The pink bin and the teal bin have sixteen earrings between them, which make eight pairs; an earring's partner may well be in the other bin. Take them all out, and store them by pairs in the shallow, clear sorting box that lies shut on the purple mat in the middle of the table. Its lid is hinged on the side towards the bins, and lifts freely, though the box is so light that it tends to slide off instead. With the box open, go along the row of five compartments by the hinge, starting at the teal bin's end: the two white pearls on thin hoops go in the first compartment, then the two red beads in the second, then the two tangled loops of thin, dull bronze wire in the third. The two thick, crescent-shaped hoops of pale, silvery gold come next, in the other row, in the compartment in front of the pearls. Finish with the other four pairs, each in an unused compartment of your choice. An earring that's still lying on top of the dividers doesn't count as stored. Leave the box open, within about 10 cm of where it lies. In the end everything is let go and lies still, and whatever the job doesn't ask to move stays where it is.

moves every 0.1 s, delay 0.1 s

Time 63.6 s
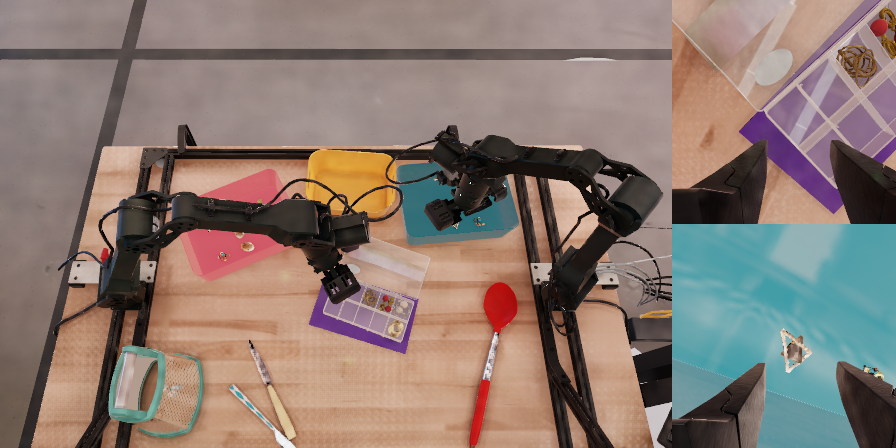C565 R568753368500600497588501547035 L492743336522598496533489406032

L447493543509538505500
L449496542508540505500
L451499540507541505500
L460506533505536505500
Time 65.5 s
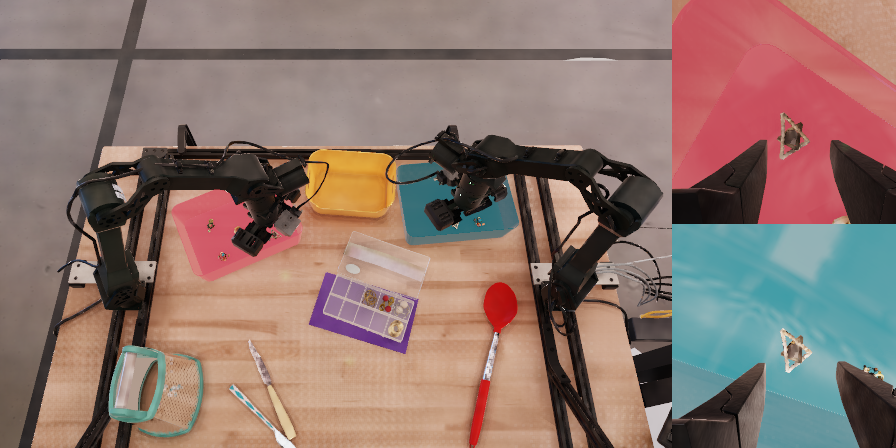C565 R568753368500600497588501547035 L462757361507600497446501416032

L500514500
L500511500
L500506500500500500481
L500503500500500500481
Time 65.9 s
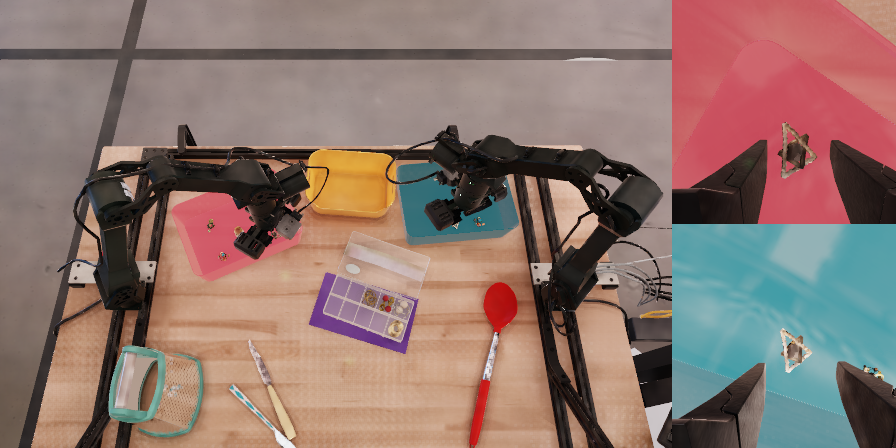C565 R568753368500600497588501547035 L462761361507600496447501416025

L499502500500500501488
L499501500500500501494
L500501500500501500494
L500501500500500500494
L499502500
L499501500
L499501500500500501504
hold
L499494499500500500490
L499487499500500500504
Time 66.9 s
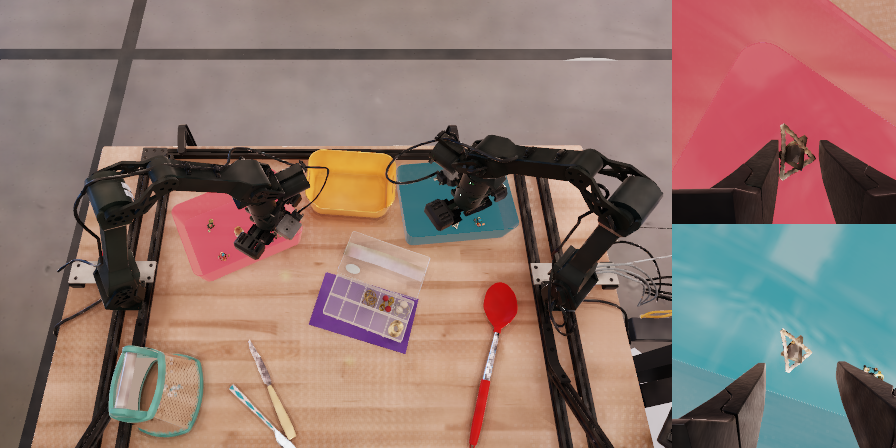C565 R568753368500600497588501547035 L462761361507600496446501416020

L501470498500502500500
L503457497
L511455488500507498500
L518459480501510497500
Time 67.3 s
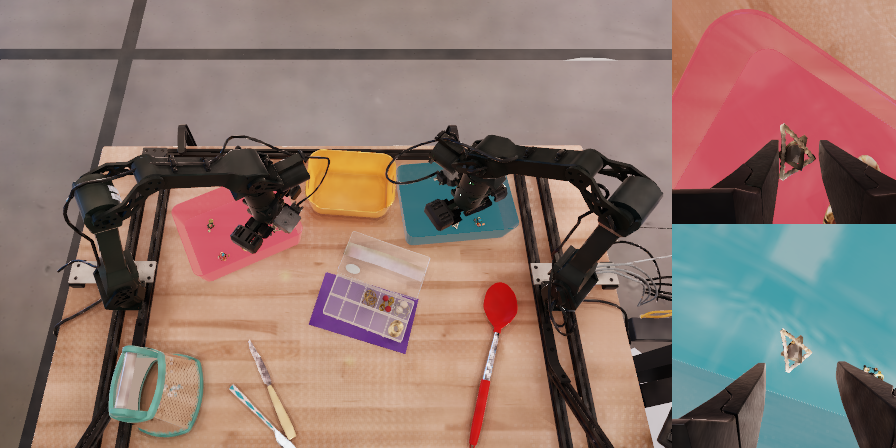C565 R568753368500600497588501547035 L464747359507600496444501417020

L531474470502512496500
L538488463501512496500
L544500457501513496500
L546504455502513496500
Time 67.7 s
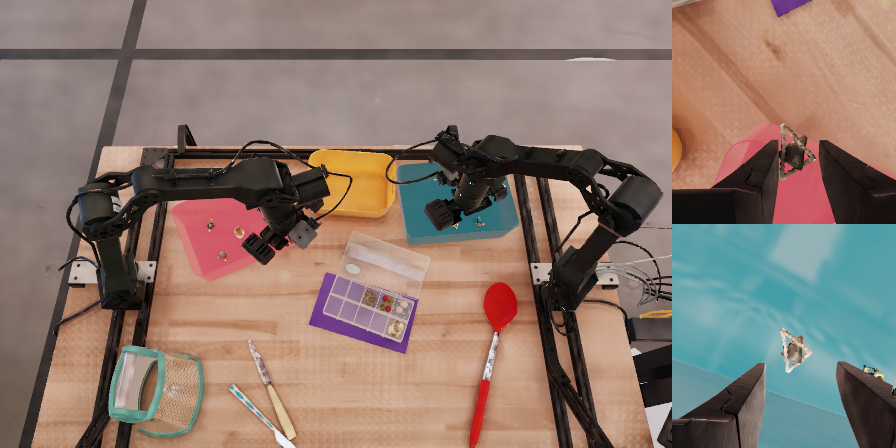C565 R568753368500600497588501547035 L478741345512599497430506429020

L548507453502513496500
L548507454502512496500
L548508455502511497500
L548508455502511496500
